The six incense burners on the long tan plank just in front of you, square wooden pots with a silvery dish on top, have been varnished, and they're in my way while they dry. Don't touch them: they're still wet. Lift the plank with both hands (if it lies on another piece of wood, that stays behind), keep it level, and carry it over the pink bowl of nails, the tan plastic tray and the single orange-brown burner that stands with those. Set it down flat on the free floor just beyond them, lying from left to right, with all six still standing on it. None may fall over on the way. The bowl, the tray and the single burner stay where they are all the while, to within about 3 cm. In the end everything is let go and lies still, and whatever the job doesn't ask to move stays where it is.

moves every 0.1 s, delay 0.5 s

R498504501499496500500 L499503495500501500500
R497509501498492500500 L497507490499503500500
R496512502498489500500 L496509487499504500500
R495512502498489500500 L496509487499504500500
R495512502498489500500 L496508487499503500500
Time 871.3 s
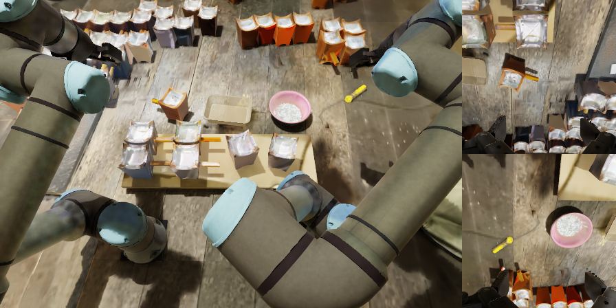C561 R593633389500588548400499501088 L413629395502587549400500503088

R495512502498489500500 L496508488499503500500
R496512502498489500500 L496508488499504500500
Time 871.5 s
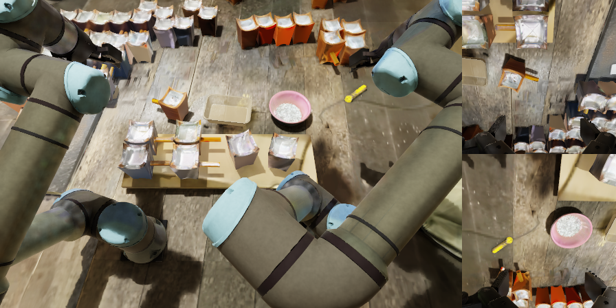C561 R593634389499588547400499499088 L413630394502587549400500504088

R496512502498489500500 L496509487500504500500
R495512502498489499500 L496508487500504500500
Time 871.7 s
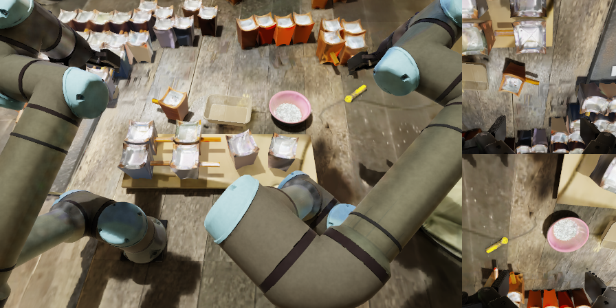C561 R592636389496589546400499492088 L412632392504587548400500507088

R495512502498489499500 L496509487500503500500
R495513502498489499500 L496509488499504500500
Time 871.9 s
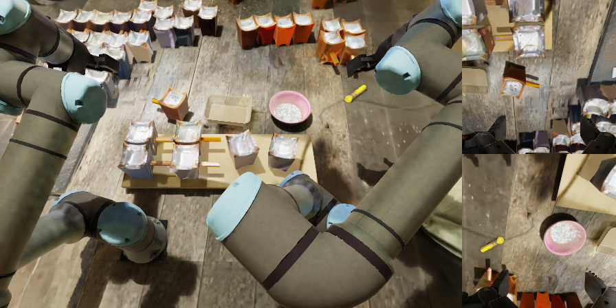C561 R592638390493589544401499485088 L411633389504588548400500509088

R496513502497489500500 L496509487499503500500
R496513502497489499500 L496508487499504500500
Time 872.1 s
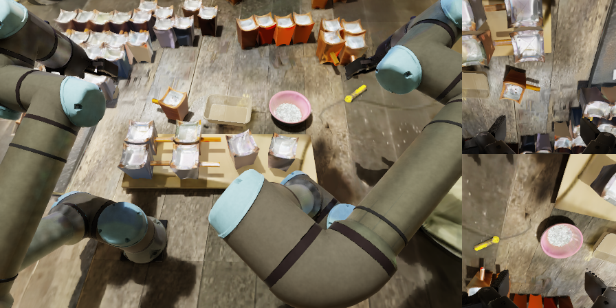C561 R591640390490590543402499478088 L410635387506588547401500511088

R496512502498489499500 L496509487499504500500
R496511501498489499500 L496509488499504500500
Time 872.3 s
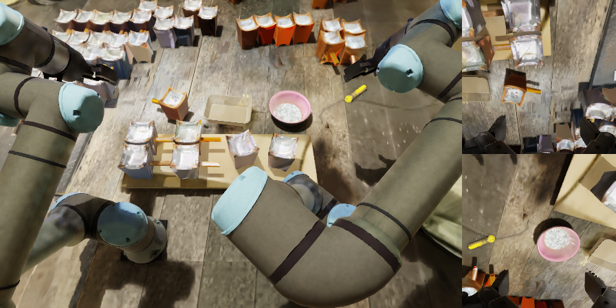C561 R590642390488590541404500472088 L410636385507588547401500513088

R496512501498489499500 L496509488499503500500
R495512502498489499500 L496509487499503500500
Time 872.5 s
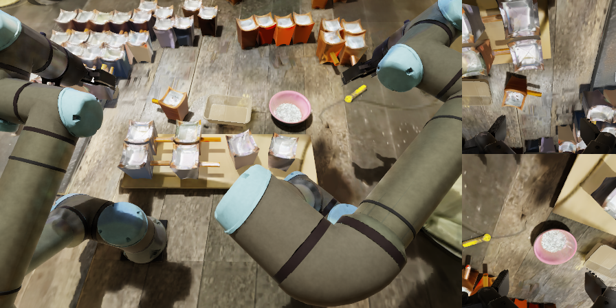C561 R589644391485591539406500465088 L409638383508588546401500516088

R496511502499489499500 L496510487499504500500
R497512502498489499500 L497510488499504501500
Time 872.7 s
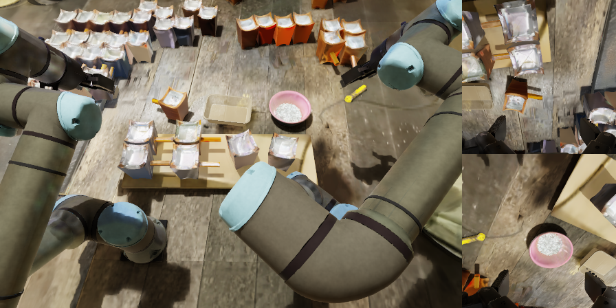C561 R589647391483592536409499459088 L408639381509589546402500518088

R497513501498489499500 L497510488500504501500
R496513501498489498500 L497509488500503500500
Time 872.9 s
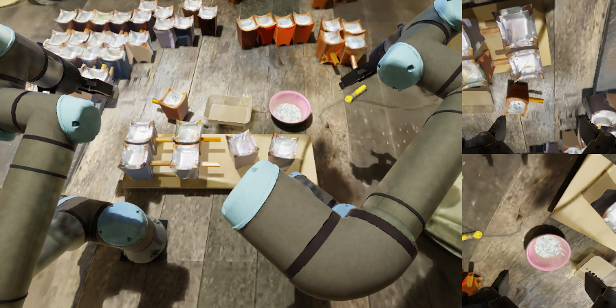C561 R588649391481592534412499453088 L407641379510589545402501520088

R496512501499489498500 L496509488499503500500
R496512501498489498500 L496509488499503500500
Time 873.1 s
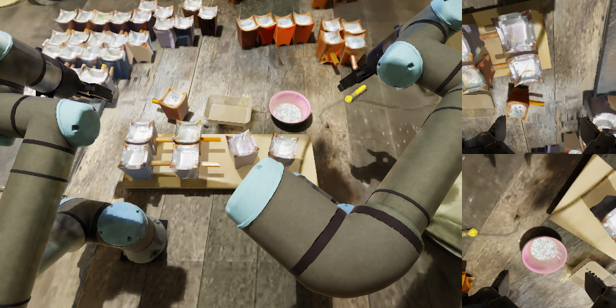C561 R587651392480593532415500447088 L406643376511589544403501522088

R497512501498489499500 L496510488499504500500
R497512501498489499500 L497511488500504500500
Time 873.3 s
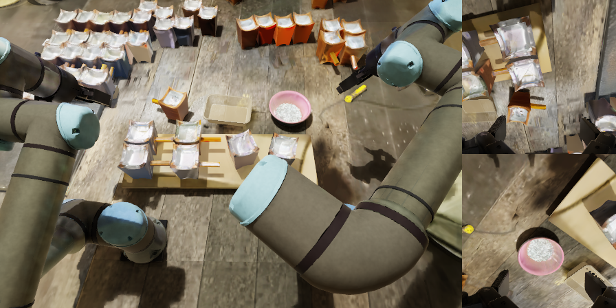C561 R587653392478593529419499441088 L406645374511589543403500525088

R497512502499489499500 L497510489499504500500
R497512502499489498500 L497510489499504501500
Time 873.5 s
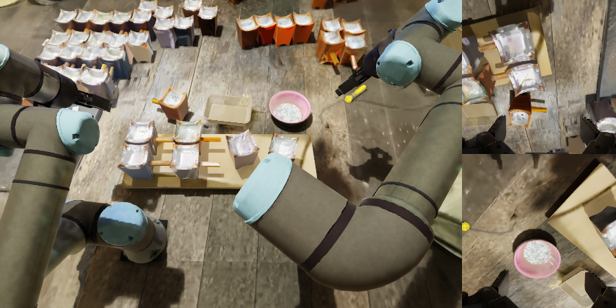C561 R586655392477594527423500436088 L405646372512590543404500527088

R497512501499489498500 L496510488499504500500
R497512501499489498500 L497511488499504500500
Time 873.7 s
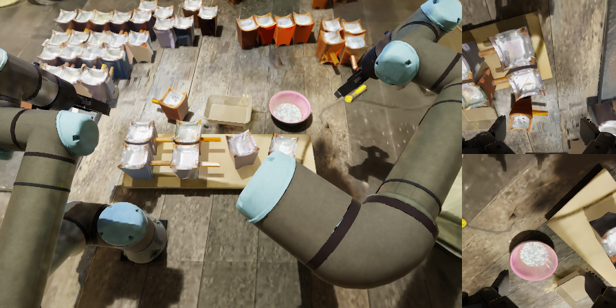C561 R585657392477594524428500431088 L404648370513590542404500529088

R497512501499489498500 L497511489500503500500
R497513501499489498500 L498511489499503501500
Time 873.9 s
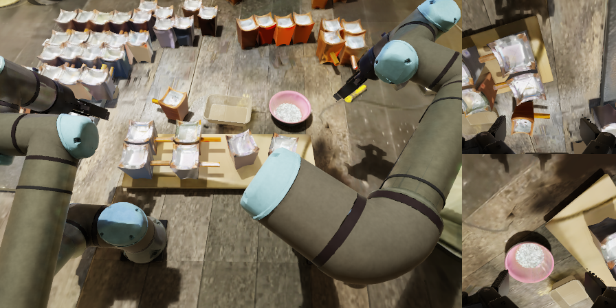C561 R585659392475595521433499426088 L404650368514590541405500531088

R497513501499489498500 L497512489500503501500
R498513501499489498500 L497511489499504500500
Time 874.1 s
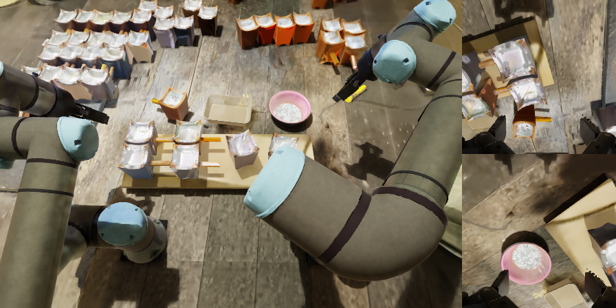C561 R584661393475595519438500422088 L403652366515590540406500534088

R498512501499489498500 L497512490499504500500
R498513501499489498500 L497511490499504500500
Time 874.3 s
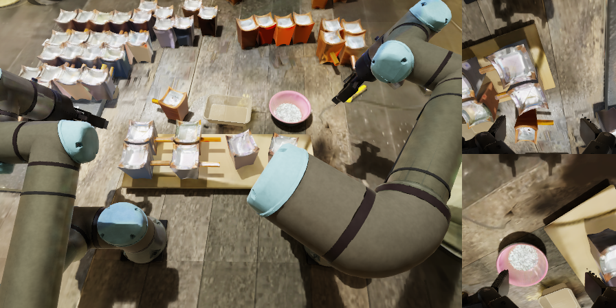C561 R584663393475595517443500418088 L402654364516591539407501536088

R497512501499489498500 L497512490499503500500
R497513501499489498500 L497512490500503500500
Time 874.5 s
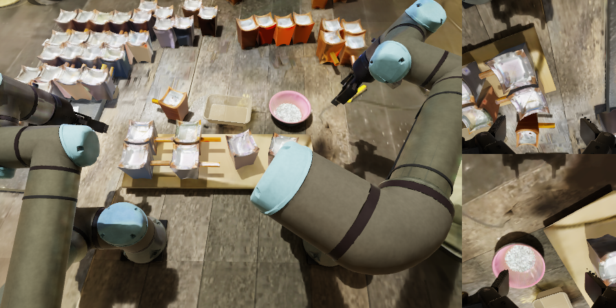C561 R583665393475596515449500414088 L402656362516591539407500538088

R497513501499489498500 L498513490499504500500
R498513501499489498500 L498513491499504501500
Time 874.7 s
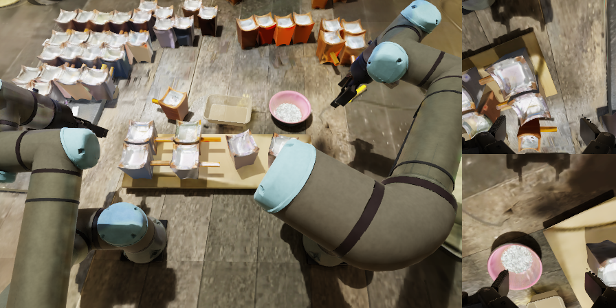C561 R583668393475596512455500411088 L401658360517591538408500540088

R498512501499489498468 L498512491499504501467
R498513500500489498468 L498513491500503501467
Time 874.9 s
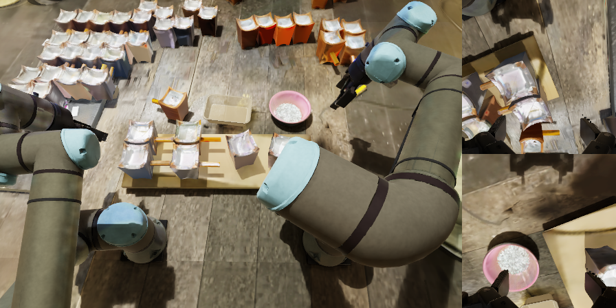C561 R583670393476597510461500408088 L401660359517591537409500542088

R498513500500489498468 L498513491500503500468
R498513500500489498484 L498513492499503500483
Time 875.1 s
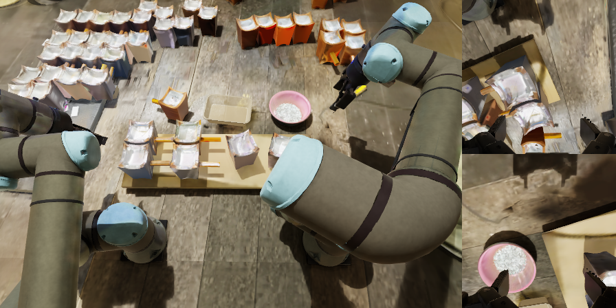C561 R582672393476597508467500406088 L400662357518591536410501544088

R498512501499489498500 L498513493499504500500
R498513501500489498500 L498514493499504501500
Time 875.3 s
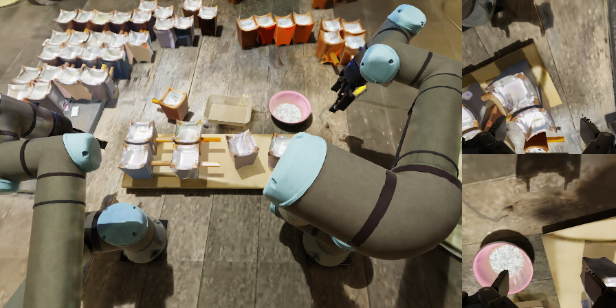C561 R582674394477597506474500404087 L400665355519592535411500546087

R498513501500489498500 L499514493499504500500
R498513500500489498500 L499514493499504500500
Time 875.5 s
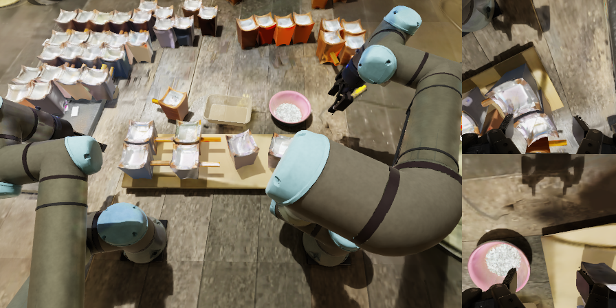C561 R582676394478597504480500402064 L399667354519592535412500548065

R498512500500489498500 L499514493499504500500
R498513500500489497500 L499515493500503501500
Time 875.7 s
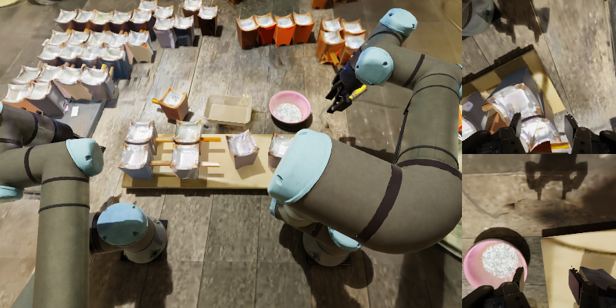C561 R581678394479598503487500401055 L399669352520592534413500550055

R498513501500489497500 L499515494500503501500
R498513501500489498500 L498514494500503501500
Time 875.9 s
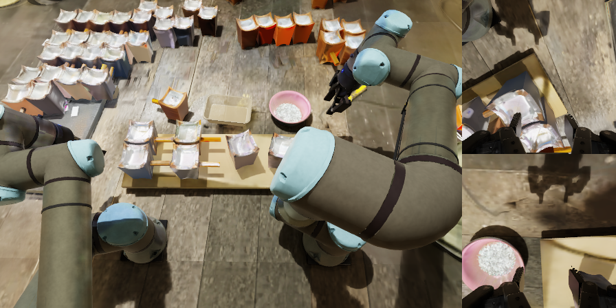C561 R581680394480598501492500400055 L399671351520592533414500551055

R498513501500489498500 L498514495499504500500
R498513500501489498500 L499515495499504500500
